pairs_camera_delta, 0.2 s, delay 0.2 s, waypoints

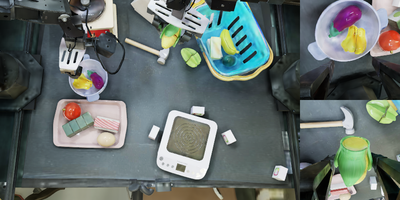R 58 -176 749, -6 24 97, 88 47 -6, 48. L -214 -97 787, -7 46 89, -7 88 -46, 58. Camera 848, 1 -25 -97

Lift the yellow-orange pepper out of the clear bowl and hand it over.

R: position x=+39 y=-18 z=+3 rotation rx=+1.4 ry=+0.0 rz=-0.1 grip=-6 | L: position x=+3 y=+5 z=+13 rotation rx=-2.3 ry=-2.9 rz=-1.3 grip=+1
